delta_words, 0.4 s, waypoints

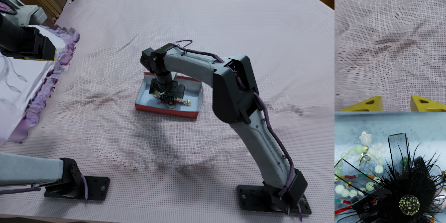R -10 506 461, 8 96 26, 97 -2 -23, 93. L -345 238 369, 1 87 49, 100 2 -5, 22. Camera 548, -2 81 59, 100 3 0

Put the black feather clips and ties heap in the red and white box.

R right 66 up 72 near 28 tipaway 3 ccw 2 tipright 1 open 1 L right 0 tipaway 0 open 1
